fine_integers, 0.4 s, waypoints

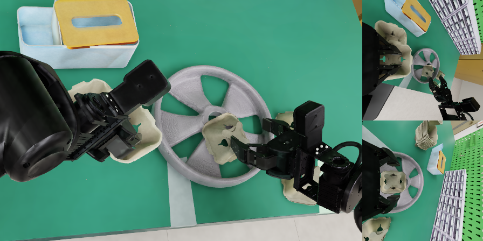R 472 -257 125, 72 31 -62, 43 -90 4, 84. L 446 11 184, 32 -56 -76, -87 -50 0, 29. Camera 149 203 887, 39 -35 -85, -13 -93 33
47172,-25728,12464,-26223,-6133,-12874,8422,44638,1069,18433,23030,-13270,8470,2921

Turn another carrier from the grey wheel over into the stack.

47100,-25674,12482,-26173,-6243,-12855,8429,44752,1214,18459,23095,-13293,8537,4334
